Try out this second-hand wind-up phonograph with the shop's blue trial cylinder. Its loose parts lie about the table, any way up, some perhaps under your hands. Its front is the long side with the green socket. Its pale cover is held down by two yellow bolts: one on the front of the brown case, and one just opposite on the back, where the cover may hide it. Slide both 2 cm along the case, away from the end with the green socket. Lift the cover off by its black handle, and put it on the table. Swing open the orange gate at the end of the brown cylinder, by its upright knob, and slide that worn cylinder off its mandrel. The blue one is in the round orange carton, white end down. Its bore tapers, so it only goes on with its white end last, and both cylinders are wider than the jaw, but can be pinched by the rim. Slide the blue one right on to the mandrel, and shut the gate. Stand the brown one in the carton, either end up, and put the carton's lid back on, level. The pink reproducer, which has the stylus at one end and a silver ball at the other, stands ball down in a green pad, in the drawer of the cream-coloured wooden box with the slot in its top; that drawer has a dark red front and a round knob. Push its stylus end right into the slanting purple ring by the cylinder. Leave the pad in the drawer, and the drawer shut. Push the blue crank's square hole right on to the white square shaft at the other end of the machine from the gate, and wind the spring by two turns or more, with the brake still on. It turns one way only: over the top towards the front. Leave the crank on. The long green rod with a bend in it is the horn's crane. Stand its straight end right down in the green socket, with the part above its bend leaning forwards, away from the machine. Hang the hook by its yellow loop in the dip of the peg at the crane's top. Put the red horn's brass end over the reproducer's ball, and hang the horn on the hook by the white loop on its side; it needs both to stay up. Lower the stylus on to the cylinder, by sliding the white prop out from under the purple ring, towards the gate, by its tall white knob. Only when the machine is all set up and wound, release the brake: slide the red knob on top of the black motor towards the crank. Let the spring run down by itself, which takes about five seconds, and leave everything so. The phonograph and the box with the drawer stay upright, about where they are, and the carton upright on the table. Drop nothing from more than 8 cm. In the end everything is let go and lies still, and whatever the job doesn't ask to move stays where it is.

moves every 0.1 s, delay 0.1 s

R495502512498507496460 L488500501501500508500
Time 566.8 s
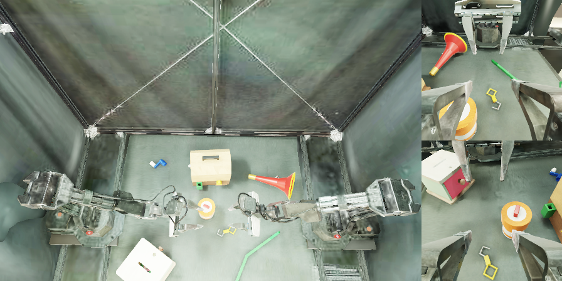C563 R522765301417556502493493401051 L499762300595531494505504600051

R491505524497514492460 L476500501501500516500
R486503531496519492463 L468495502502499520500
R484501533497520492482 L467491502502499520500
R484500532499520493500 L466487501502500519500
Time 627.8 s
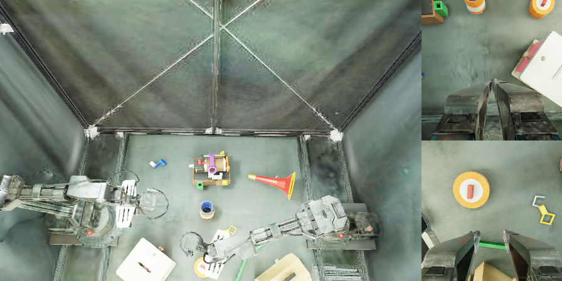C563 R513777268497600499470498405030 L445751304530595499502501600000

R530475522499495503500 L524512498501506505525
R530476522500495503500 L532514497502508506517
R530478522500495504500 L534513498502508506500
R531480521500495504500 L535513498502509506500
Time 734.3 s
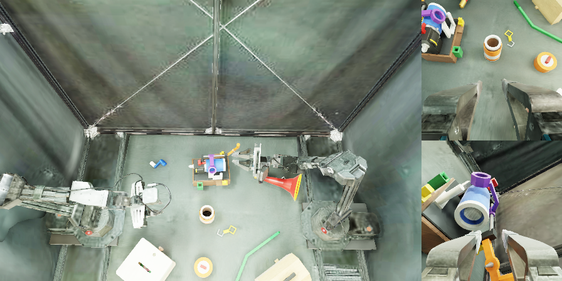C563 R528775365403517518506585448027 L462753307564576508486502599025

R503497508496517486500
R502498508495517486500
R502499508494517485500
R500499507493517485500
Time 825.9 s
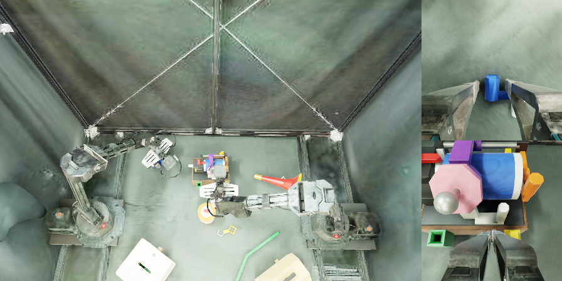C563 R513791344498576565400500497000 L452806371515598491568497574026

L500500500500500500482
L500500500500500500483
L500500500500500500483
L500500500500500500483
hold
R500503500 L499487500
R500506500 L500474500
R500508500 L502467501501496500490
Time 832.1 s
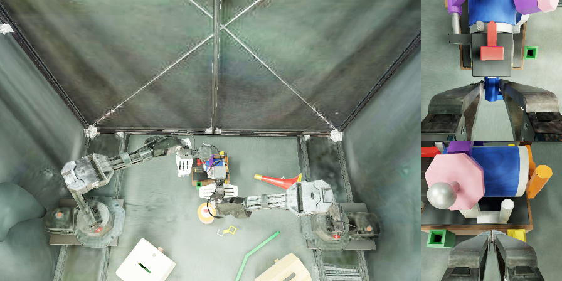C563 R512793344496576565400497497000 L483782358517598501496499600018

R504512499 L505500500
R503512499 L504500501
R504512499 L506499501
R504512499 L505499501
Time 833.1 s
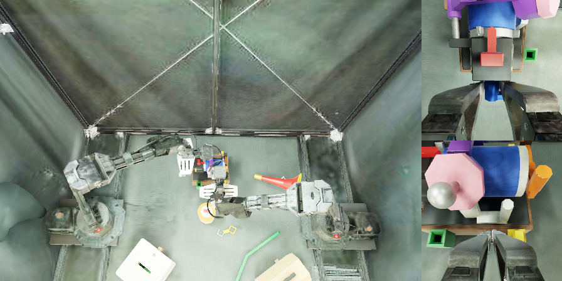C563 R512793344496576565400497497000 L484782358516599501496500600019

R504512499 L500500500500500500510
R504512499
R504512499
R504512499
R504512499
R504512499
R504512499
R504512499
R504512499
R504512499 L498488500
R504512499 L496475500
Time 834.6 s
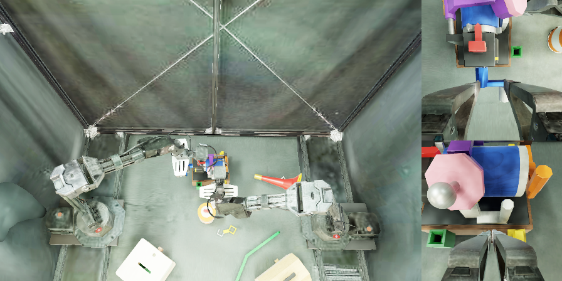C563 R512793344496576565400497497000 L481775354526596500498501600030

R504512499 L482503487500499491500
R504512499 L487508494501498492500
R504512499 L490512497501498492500
R504512499 L492510500501498494500
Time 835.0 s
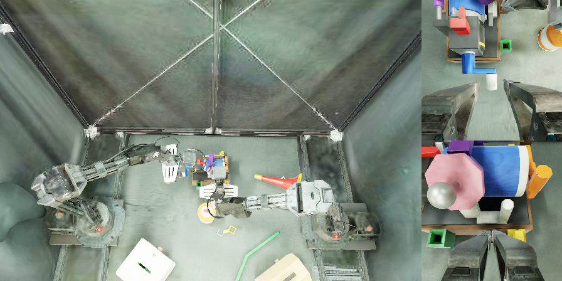C563 R512793344496576565400497497000 L476777349538592501498500600030

R504512499 L496510501501499497500
R504512499 L499510501
R504512499 L500511501
R504512499 L499510500
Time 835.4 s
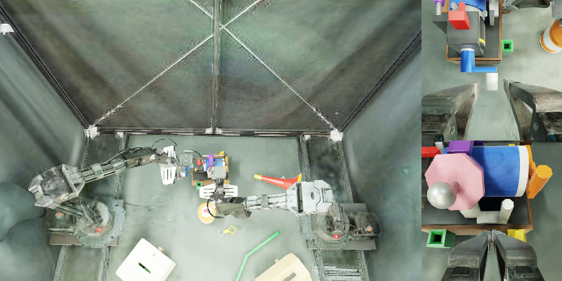C563 R512793344496576565400497497000 L476779349543590503496499600030

R504512499 L499512499
R503512499 L500512499
R504512499 L500514498
R504512499 L501513498
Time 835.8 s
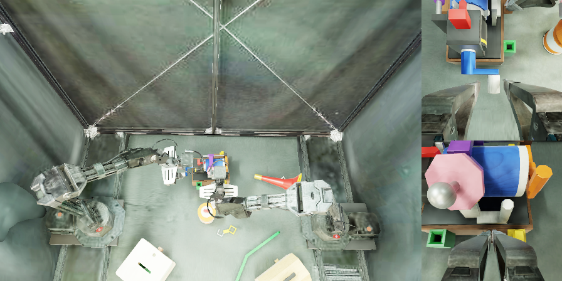C563 R512793344496576565400497497000 L476781350543590503496499600030

R504512499 L499511498
R504512499 L498508498
R504512499 L497506498
R504512499 L497506498
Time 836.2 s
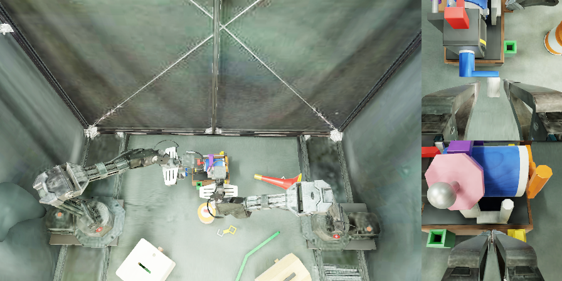C563 R512793344496576565400497497000 L477782350543590503496499600030

R504512499 L497506498
R503511499 L497506498
R504512499 L498504499
R504512499 L499503500
R504512499
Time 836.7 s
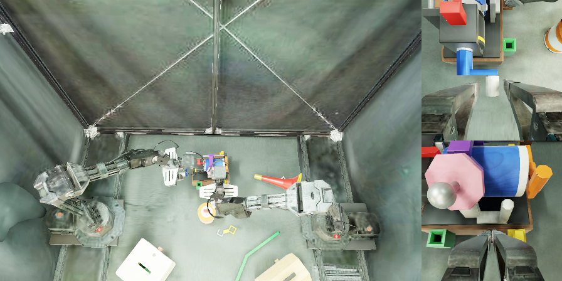C563 R512793344496576565400497497000 L477783349542591502496499600030

R504512499
R504512499
R504512499
R504512499 L500500500500500499482
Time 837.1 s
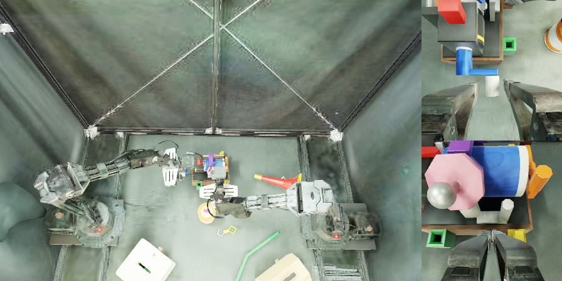C563 R512793344496576565400497497000 L477784349542591502496499600030

R504512499 L500500499500500499482
R504512499 L500500500500499499489
R504512499
R504512499
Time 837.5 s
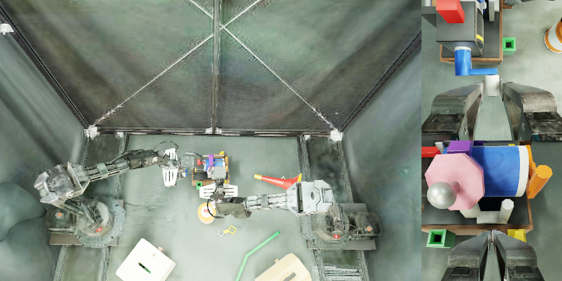C563 R512793344496576565400497497000 L477784349543590502496499600015

R504512499
R504512499 L499499500500500500507
R504512499 L500498501
R504512499 L500498501
R503511499
R503511499
R504512499
R504512499
R504512499 L502503502
R504512499 L504507503
R503511499 L504513506
R504512499 L502518508
R504512499 L503517512
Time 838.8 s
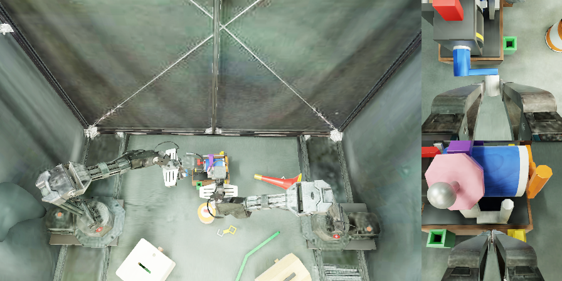C563 R512793344496576565400497497000 L477786349542591502497500600015

R504512499 L502515515
R504512499 L502512519
R504512499 L502510521
R504512499 L502505524
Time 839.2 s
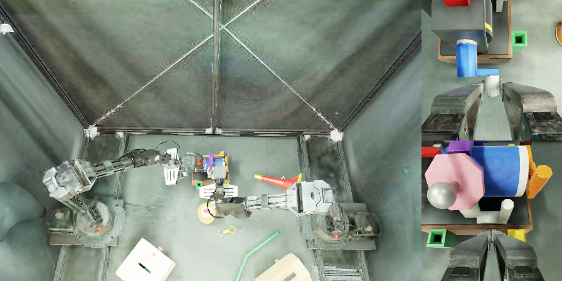C563 R512793344496576565400497497000 L477791353542591501498500600015

R504512499 L501502525
R504512499 L502497526
R504512499 L503494525
R504512499 L503489523
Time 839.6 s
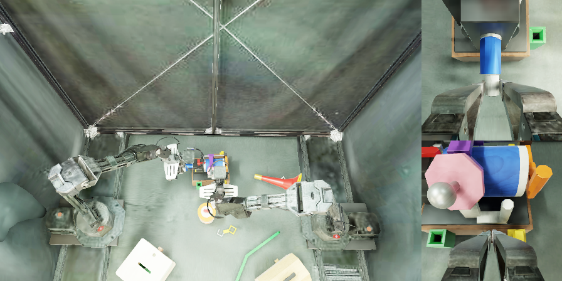C563 R512793344496576565400497497000 L476793359541591501498500600015

R504512499 L504485522
R504512499 L505483518
R504512499 L505482513
R504512499 L505481509
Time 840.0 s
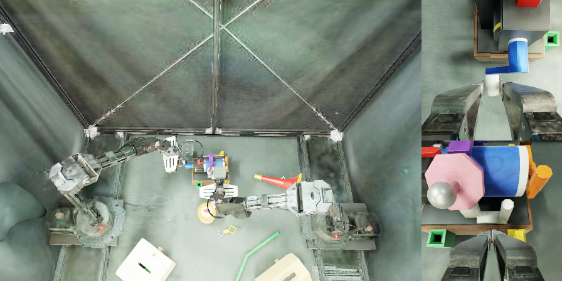C563 R512793344496576565400497497000 L475789365542591502496500600015

R504512499 L505479506
R504512499 L505478503
R503512499 L505475500
R504512499 L505475496
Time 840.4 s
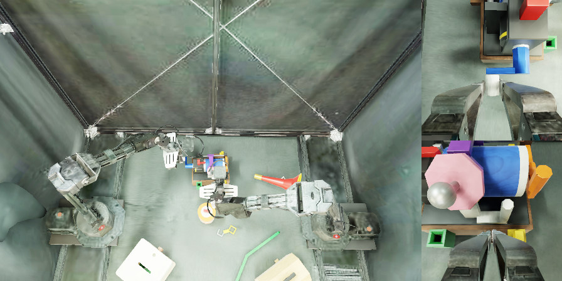C563 R512793344496576565400497497000 L475784367541591501496501600015

R504512499 L505475493
R504511499 L505478489
R504512499 L505481487
R504512499 L505484485
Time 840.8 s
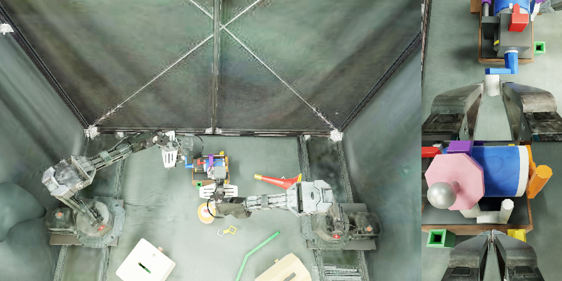C563 R512793344496576565400497497000 L476777364542591502495500600015

R504512499 L505488482
R504512499 L504491480
R503511499 L504495479
R504512499 L504499479
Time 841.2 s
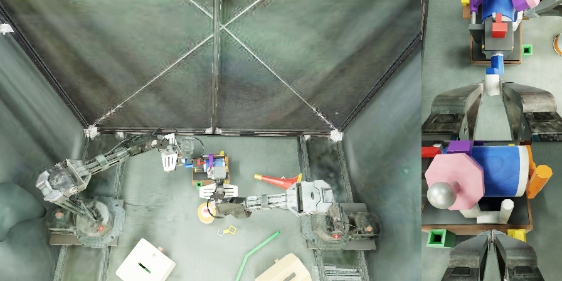C563 R512793344496576565400497497000 L476775360542591502496500600015

R504512499 L504503480
R504512499 L504506480
R504512499 L503510481
R504512499 L504513483
